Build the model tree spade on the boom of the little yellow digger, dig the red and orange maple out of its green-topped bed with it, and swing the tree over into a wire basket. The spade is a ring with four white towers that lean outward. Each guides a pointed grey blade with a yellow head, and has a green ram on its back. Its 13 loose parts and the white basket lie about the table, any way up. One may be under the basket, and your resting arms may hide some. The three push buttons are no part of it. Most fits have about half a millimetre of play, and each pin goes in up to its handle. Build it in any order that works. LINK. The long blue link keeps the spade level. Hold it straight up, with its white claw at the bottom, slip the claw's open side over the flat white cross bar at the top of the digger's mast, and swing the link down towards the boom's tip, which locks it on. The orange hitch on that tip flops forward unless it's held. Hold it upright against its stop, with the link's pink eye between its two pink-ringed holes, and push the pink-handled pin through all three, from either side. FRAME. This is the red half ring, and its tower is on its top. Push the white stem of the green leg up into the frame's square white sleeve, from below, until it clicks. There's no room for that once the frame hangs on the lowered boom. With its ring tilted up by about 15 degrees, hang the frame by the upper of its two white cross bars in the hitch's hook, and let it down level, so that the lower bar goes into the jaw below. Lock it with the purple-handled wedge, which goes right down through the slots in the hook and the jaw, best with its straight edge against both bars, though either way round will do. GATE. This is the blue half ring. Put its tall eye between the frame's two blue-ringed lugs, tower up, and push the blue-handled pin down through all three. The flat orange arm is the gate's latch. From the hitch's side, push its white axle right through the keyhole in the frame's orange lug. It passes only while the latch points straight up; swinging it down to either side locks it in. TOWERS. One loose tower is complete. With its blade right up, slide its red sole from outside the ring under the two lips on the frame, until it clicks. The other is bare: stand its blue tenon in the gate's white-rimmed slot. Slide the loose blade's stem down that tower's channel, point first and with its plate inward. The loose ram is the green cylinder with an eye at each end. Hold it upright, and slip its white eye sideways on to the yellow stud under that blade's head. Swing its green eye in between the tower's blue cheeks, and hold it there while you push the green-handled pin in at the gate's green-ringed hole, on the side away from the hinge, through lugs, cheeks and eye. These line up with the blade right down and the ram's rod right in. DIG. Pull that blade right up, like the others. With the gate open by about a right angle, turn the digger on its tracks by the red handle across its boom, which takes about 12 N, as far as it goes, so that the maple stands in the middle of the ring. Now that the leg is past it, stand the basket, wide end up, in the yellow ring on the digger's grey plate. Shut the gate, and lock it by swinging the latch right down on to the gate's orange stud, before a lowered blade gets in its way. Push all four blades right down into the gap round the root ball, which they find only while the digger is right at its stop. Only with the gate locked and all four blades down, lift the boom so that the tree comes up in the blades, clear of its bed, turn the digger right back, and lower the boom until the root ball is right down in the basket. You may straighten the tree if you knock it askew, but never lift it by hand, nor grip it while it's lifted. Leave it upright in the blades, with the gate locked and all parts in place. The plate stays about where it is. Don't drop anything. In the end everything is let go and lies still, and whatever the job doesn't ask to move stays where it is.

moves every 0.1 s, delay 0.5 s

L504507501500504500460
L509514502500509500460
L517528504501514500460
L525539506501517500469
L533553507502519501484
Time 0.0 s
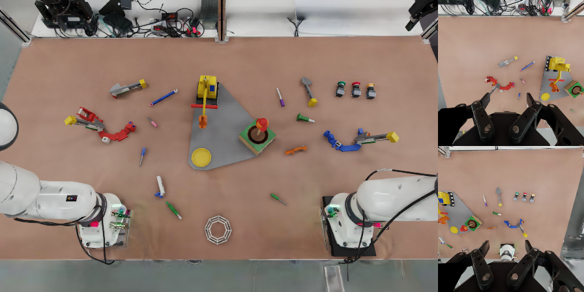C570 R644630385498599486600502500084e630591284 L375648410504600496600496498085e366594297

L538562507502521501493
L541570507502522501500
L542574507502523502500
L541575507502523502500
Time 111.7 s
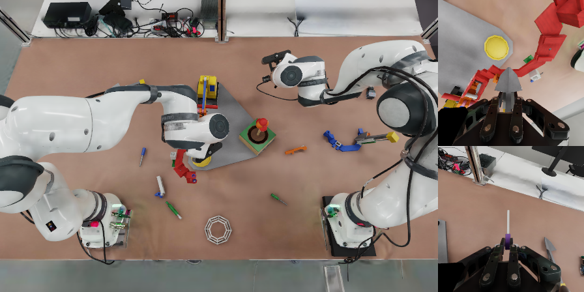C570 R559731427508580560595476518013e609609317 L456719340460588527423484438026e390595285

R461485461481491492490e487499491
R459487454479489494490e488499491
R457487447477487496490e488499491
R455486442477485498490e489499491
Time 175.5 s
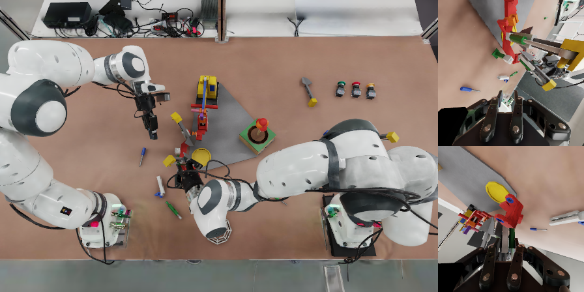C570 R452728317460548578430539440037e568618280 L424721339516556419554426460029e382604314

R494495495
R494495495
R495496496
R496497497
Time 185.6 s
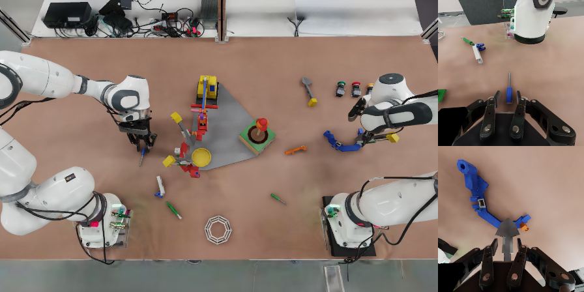C570 R667744346529592475567499574049e634592288 L401760339490575435401500516040e343620331

hold
hold
R500499500499500500460 L501500499499500500460
R500499500499500500460 L501500499499500500460
R500499500499500500460 L501500500499500500462
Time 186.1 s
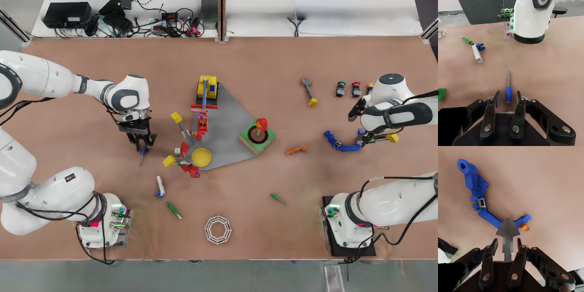C570 R667744346529592475567499574049e634592288 L400760339490576435401500516040e343620331

R500499501500500500467 L501500500499500500478
R500499502500500500474 L500500500499500500487
R500499502500500500474 L500500500499500500488
R500499502500500500474 L500500500499500500488
hold
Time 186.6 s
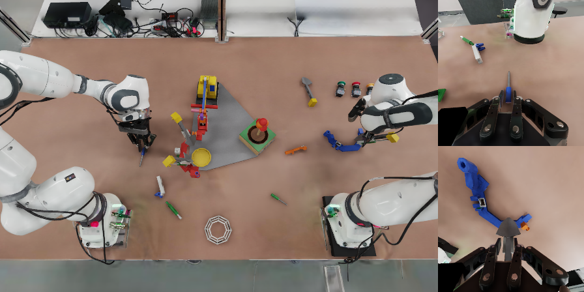C570 R667744345529592475567499574026e634592288 L400760339490575435401500516013e343620331

hold
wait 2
R500492501 L501492501
R499483500 L501483501
R495470500500499501490 L502467500501499500490
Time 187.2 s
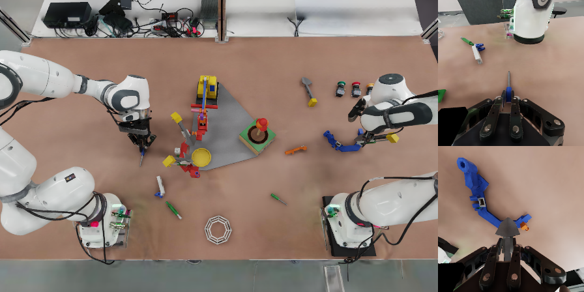C570 R667744345529592475567499574026e634592288 L400760339489575435401500517013e344620331

R491460500 L504453499
R476453499501494502490 L505435496507498500490e505449444
R463450498502490503490 L504424492511498500490e514436422
R447447496503486504490 L506417483516498501490
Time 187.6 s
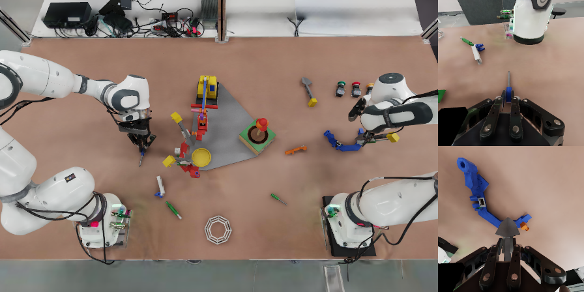C570 R667743345530592474567499574026e634592285 L400760339489575435401499517013e344619330

R436446492503483505490 L504418475518497504490
R429447487503480506490 L507424468521497506490e473466407
R427449485503477506490 L517424464523495506490e449490420
R426452484503475506490 L533419461527492503490e431508433
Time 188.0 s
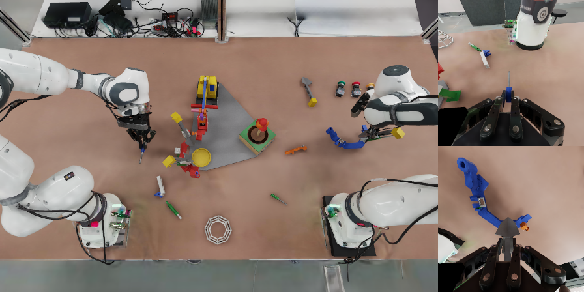C570 R664731346532591474565499576026e637591274 L406744340492577437401502514013e344611321

R426454483503474506490 L545411462531490500490e422519443
R425458483502473506490 L553408462535490497490e424524453
R425460484502472505490 L555411463536490495490e435524466
R423463485502472505490 L553423463536490495490
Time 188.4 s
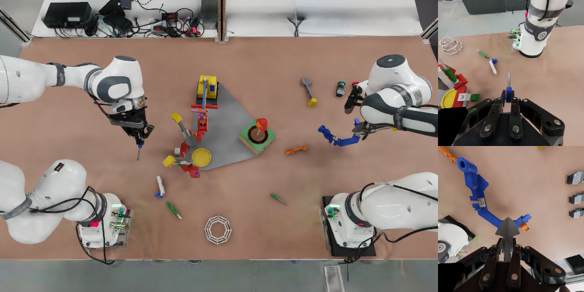C570 R647716346533592481553499585026e641591258 L408726336490584447401497515013e343600303

R422464487502471505490 L552437466534491496490
R419467488502471505490 L555449467534492498490e509497506
R418469488502471505490 L561455467535492500490e533486512
R415473489502471504490 L569460466537491500490
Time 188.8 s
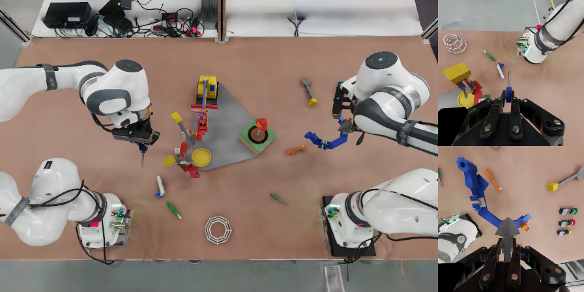C570 R625701342532594492529499596026e648595245 L421706323486594468401488508013e333599289

R414476489501471504490 L575463466539491500490
R411483491501471504490 L577478472541490502490e600466485
R407490494500472503490 L577491476541490503490
R403501498500474503490 L569511486537491502490
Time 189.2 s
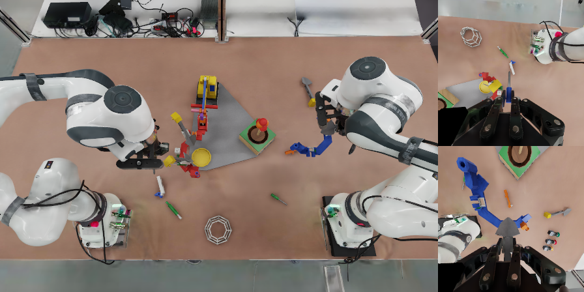C570 R599690337528596505497495600026e654598242 L437687307490599504401490495013e329600285

R399509500499475502490 L560524495533491501490
R398521503499479501490 L544532506527493500490
R398529505498483501490 L531534514521494499490
R402541509497489500490 L523525515515496498490
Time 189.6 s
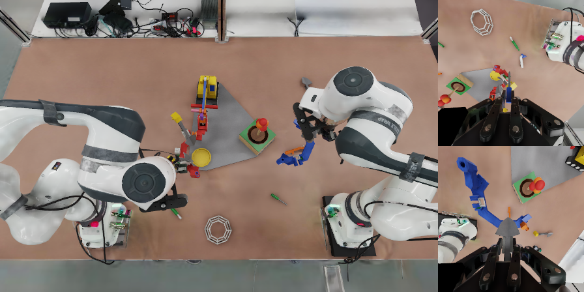C570 R579682332521597515472491596026e654597246 L452681296489593534401494486013e343595286

R405549512497493500490 L520517513511497496490
R412561518497497500490 L518503510506499495490
R417569522 L517494507503500494490
R428577527 L516489506502500494490
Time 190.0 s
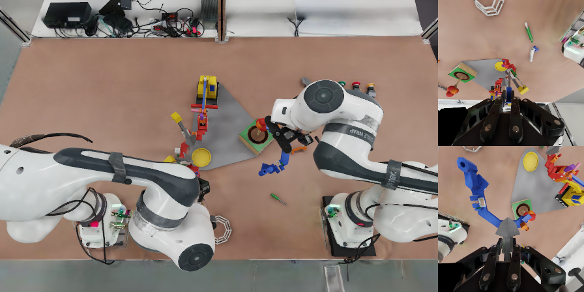C570 R550682329513596523449487585026e643592256 L466693291481576563403495477013e372590275

R436583530 L515488505501500494490
R447582531 L514489506501500494490e498500508
R455579530 L513489506501501495490e498500508
R462567527 L511491504501501496490
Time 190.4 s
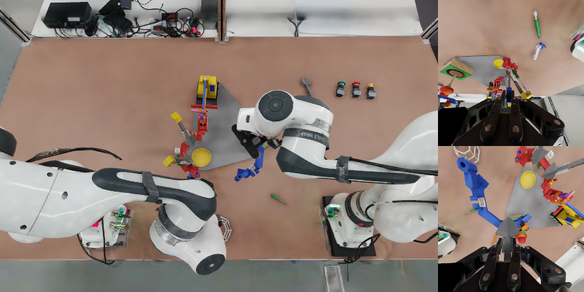C570 R528694331512597521444489582026e623591268 L467700293479570568404496474013e382591270

R467556525 L506494501500501497490
R469541519 L502497499
R470530515
R471523511 L498500501
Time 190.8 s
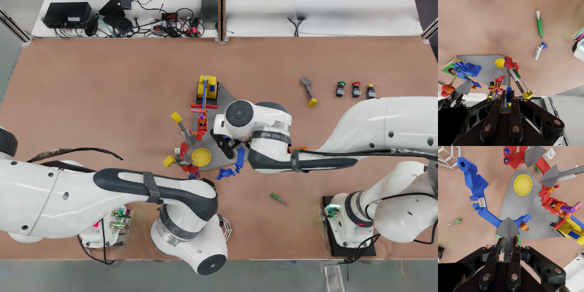C570 R514715337513597521443490582026e604595281 L469699295480570569403498474013e382592270

R472520508 L498501501
R478518505 L497502501
R485518503 L497502500
R490517503 L498502500
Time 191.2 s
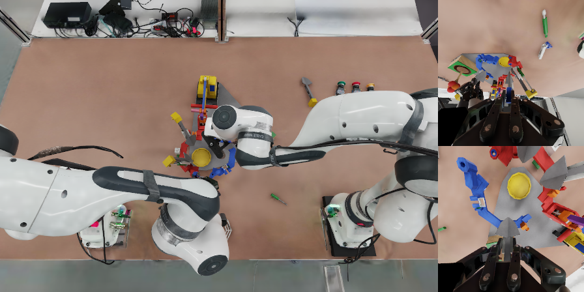C570 R507727341513597520444491582026e593601288 L471697294483570569403501475013e382591271

R493516504 L498502499
R494515504 L499501500
R494515504
R494514504
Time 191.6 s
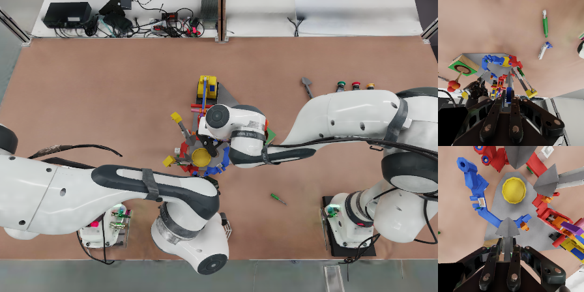C570 R502728342512597520444490582026e590603290 L471697295483570569403501474013e382591271

R494512503
R495507502
R497502502
R500498501
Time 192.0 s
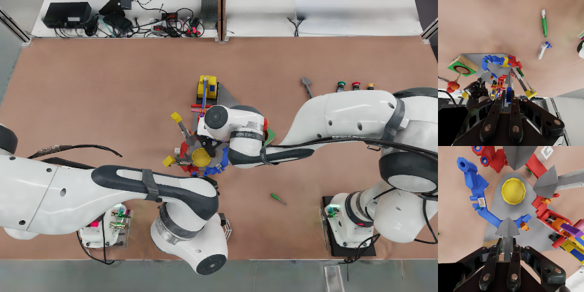C570 R501728343512597521444490582026e589604291 L471697295483570569403501475013e382591271

R502496501
R503496500
R503497500
R503497499
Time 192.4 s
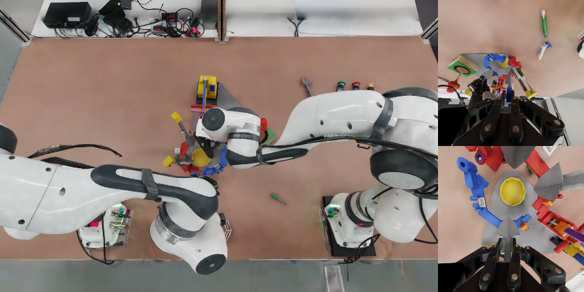C570 R500733343513597521444490582026e587606293 L471697295483570569403501475013e381591272

R503497499
R503497499
R503497499
R504498499
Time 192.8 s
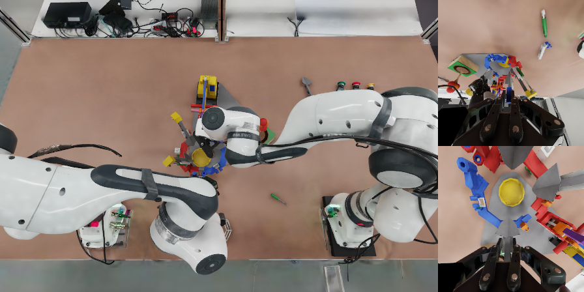C570 R499732344512597521444490582026e586606293 L471697295483570569403501475013e381591272

R504499498
R504500498
R503501498
R502501499
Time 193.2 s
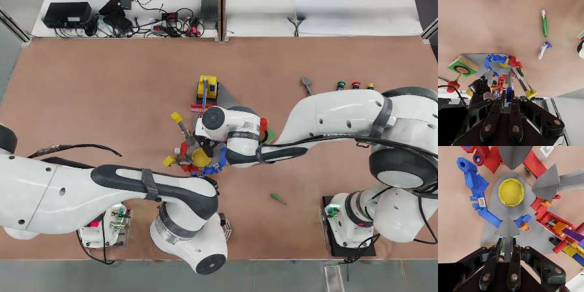C570 R499732344512597521444489582026e587606293 L471697295483570569403501475013e381591272

hold
hold
hold
hold
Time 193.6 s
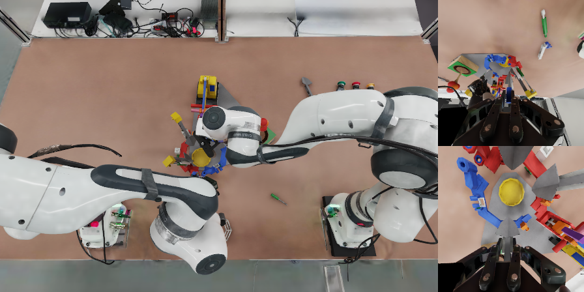C570 R500732344512597521444489582026e587605293 L471697295483570569403501475013e381591272

R497500501
R494500501
R492501501501500499490
R490501501
R488501501
R487502501
R487503501501500498490
R486504501501501497490
R488506501500501497490
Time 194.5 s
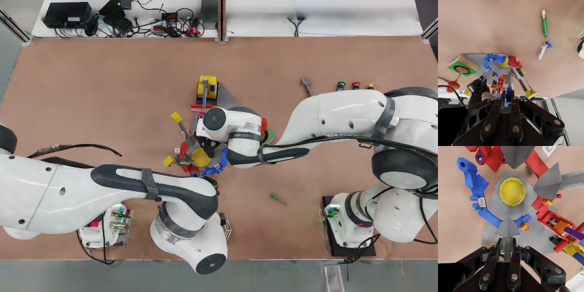C570 R500732343512597521444489582026e587605292 L471697295483570569403501475013e381591272

R489507501500501497490
R490507502500501497490
R492507502500501497490
R492506501
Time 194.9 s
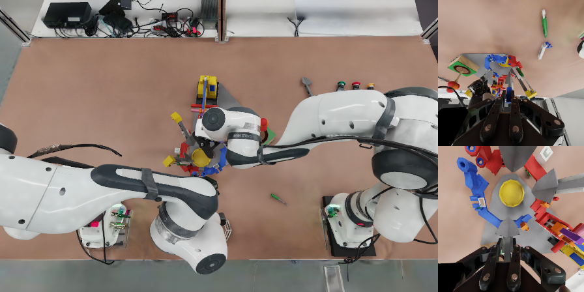C570 R499731343511597522443488581026e587605292 L471697295483570569403501475013e381591272

R492506501
R492506501
R493504502
R496503502
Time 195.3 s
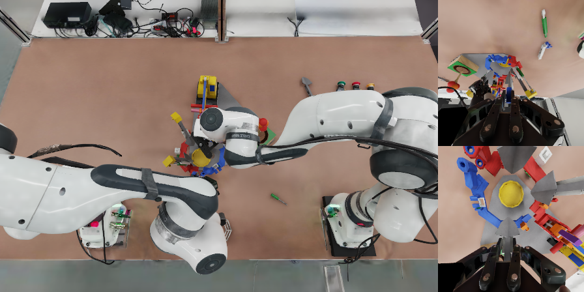C570 R498731343512597522443489581026e586606293 L471697295483570569403501475013e381591272

R499500503
R501499502
R502499501
R502499501
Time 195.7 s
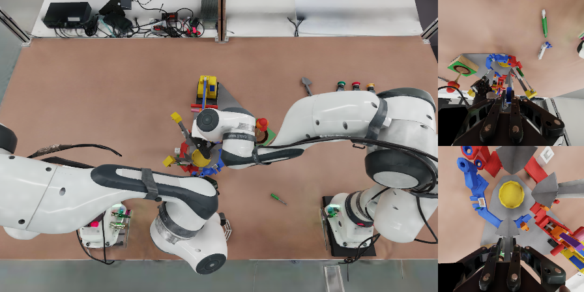C570 R496732343514597521442491581026e584608293 L471697295483570569403501475013e381591272

R502499500
R502499500
R502499500
R502499500
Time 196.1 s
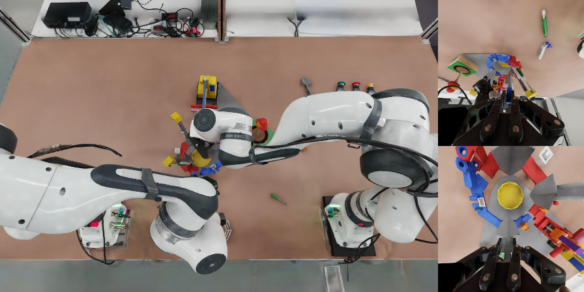C570 R495733344515597521443491581026e583609294 L471697295483570569403501475013e381591272

R502499500
R502499500
R502499500
R502499499
R502499499
R502499499
R502499499
R502499499
R501499498
R500499498
R499499498
R499499499
hold
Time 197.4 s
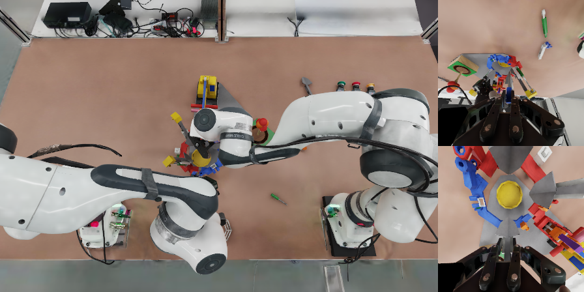C570 R496733344515596522443490582026e583608294 L471697295483570569403501475013e381591272

hold
hold
hold
R497499499500500498490
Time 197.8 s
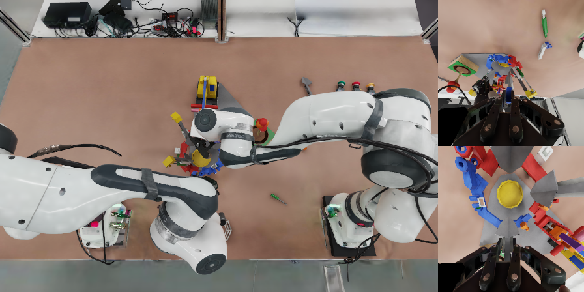C570 R496732344515596522443490582026e584608294 L471697295483570569403501475013e381591272

R495497499500500496490
R494495499500500494490
R492494500500500493490
R489494501500501492490
R488497502500501491490
R486499503500501491490
R484501504500500491490
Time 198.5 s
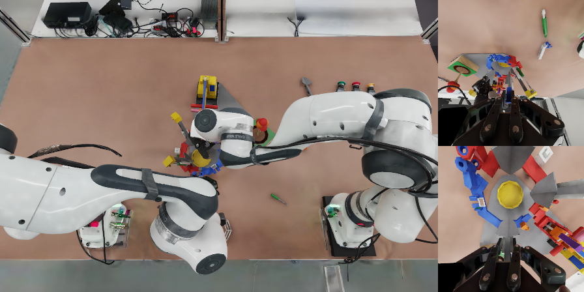C570 R496732343515596522443490582026e583608293 L471697295483570569403501475013e381591272

R483502504500500492490
R482502504500500492490
R482502504500500492490
R482502504500500492490
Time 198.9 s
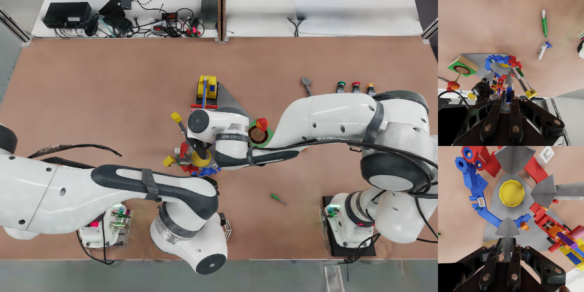C570 R496728342522595523443494582026e582609292 L471697295483570569403501475013e381591272

R484504504499500494490
R486506505499501496490
R488507505
R489507504
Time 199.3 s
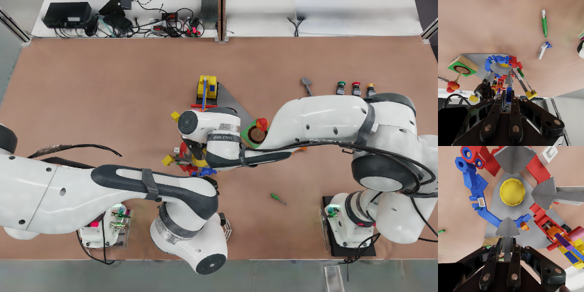C570 R494726342529593524443497582026e578612293 L471697295483570569403501475013e381591272

R489507504
R489506503
R489506503
R490503503
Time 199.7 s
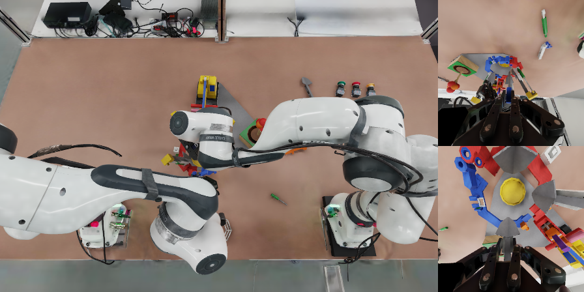C570 R493726342533592524442500582026e575615293 L471697295483570569403501475013e381591272

R493498502
R497496501
R498495500
R500496500
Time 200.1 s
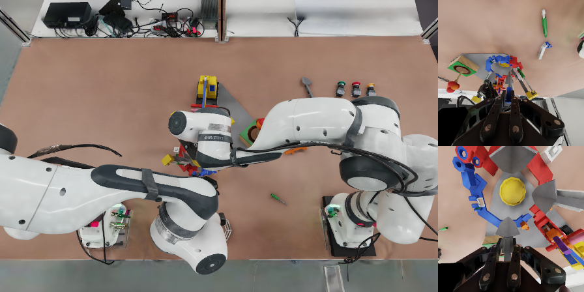C570 R492728343534591523443501582026e574616294 L471697295483570569403501475013e381591272

R501498499
R502498498
R502498498
R502498498
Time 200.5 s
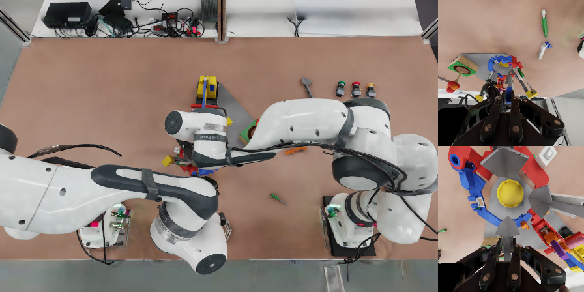C570 R490728344534591523443501582026e572619295 L471697295483570569403501475013e381591272

R502498498500501499490
R503498499
R503498499500503498490
R503498499500503497490
R502498499500504497490
R499499500501503497490
R497500500501503498490
R496502501501502498490
R497503501
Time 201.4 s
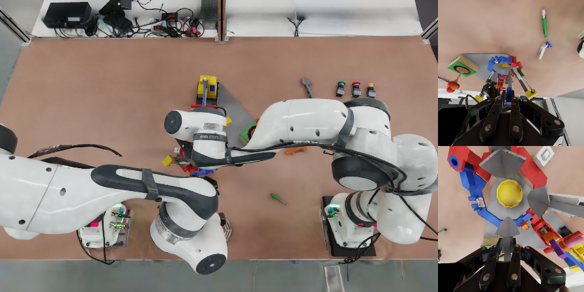C570 R490727343535591522444501583026e572619294 L471697295483570569403501475013e381591272

R497504501
R497504501
R498504501
R498504501
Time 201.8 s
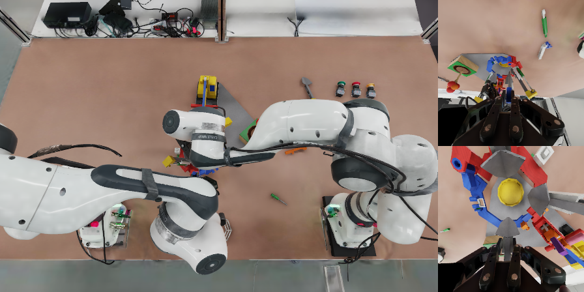C570 R491726343537590522445502584026e571619294 L471697295483570569403501475013e381591272

R499504501
R500504501
R500503501
R500503500
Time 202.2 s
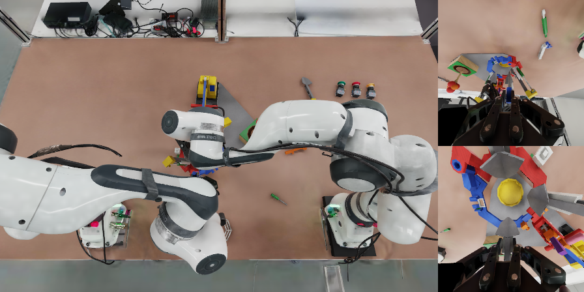C570 R490726343537590522446502584026e571620294 L471697295483570569403501475013e381591272

hold
hold
hold
hold
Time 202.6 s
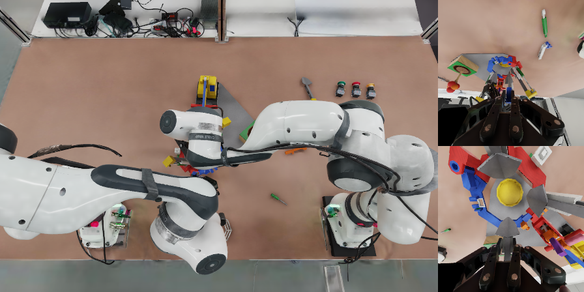C570 R490727343538590522446502584026e570621294 L471697295483570569403501475013e381591272

hold
L499505504
L498510509
L496516514
L494521519
L493524521
L492525522
L493519516
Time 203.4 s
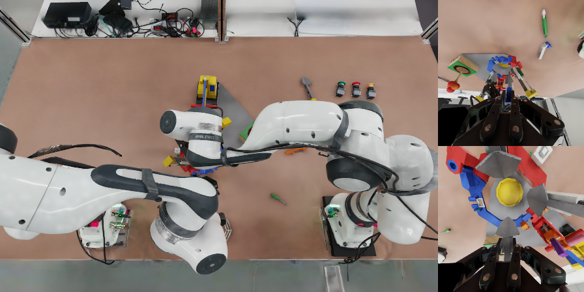C570 R490727343539590522447502585026e570621294 L471697295483570569403501475013e382591272

L494518513
L495517510
L496514508
L496515506
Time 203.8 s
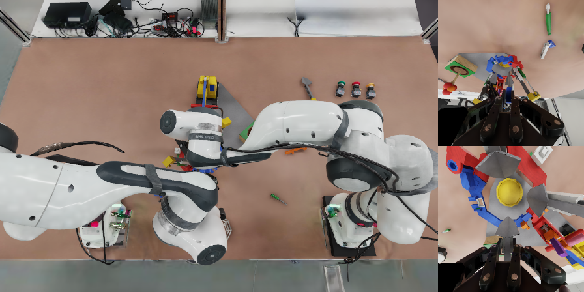C570 R490727343539590522447502585026e570621294 L470703300482570569403501475013e383592271

L496514505
L496514504
L497512504
L497512503
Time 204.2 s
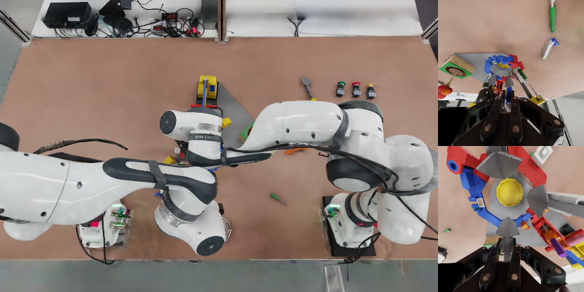C570 R490727343539590522447502585026e570621294 L469707303482570569403500475013e384592271

L497512503
L497513503
L497511503
L496509503
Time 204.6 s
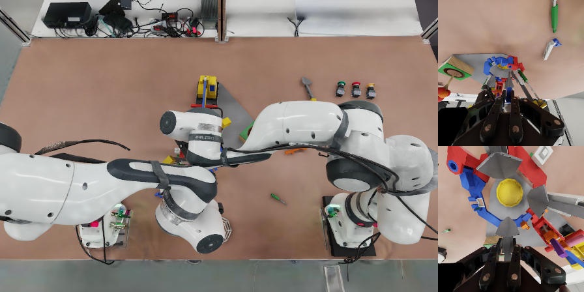C570 R490727343538590522446502584026e570621294 L469710304482570569403500475013e385592270

L496506503
L496504503
L497504502
L497504502
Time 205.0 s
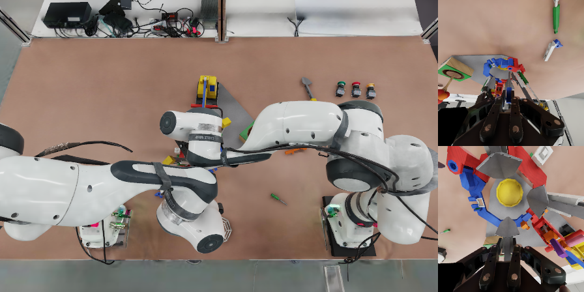C570 R490727343538590522446502584027e570621294 L469712304482570569403500475013e387593270

L497503502
L497502501
L498501499
L499499498
L500499497
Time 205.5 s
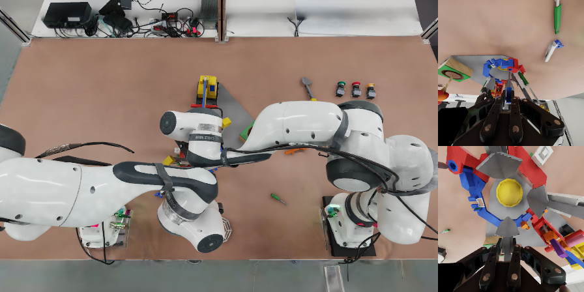C570 R490727343538590522446502584027e570621294 L469713304482570569403500475013e387593269

L500498498
hold
hold
L499498501
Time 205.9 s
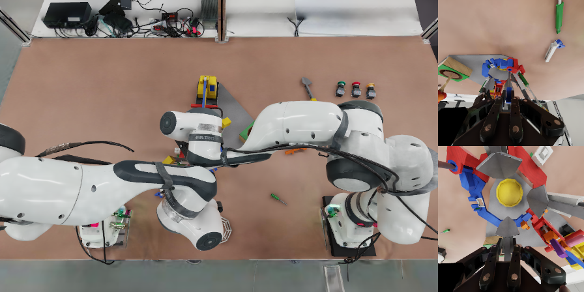C570 R490727343538590522446502584027e570621294 L468714305482570569403501474013e387593269

L499498501
hold
hold
hold
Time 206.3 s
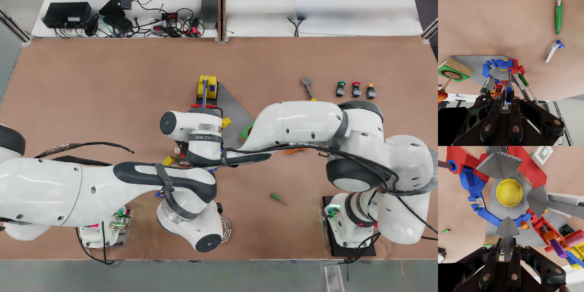C570 R490727343538590522446502584027e570621294 L469714305483570569403501475013e387593269

hold
hold
hold
hold
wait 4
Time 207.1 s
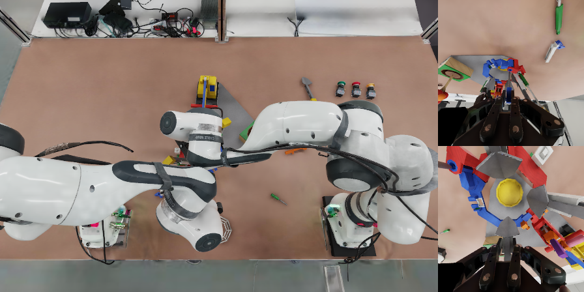C570 R490727343538590522446502584026e570621294 L469713305483570569403501475013e387593270

hold
L500503500
L500506500
L501506500
L501509500
L503511499
L503510499
L504512499
L505514500501500499490
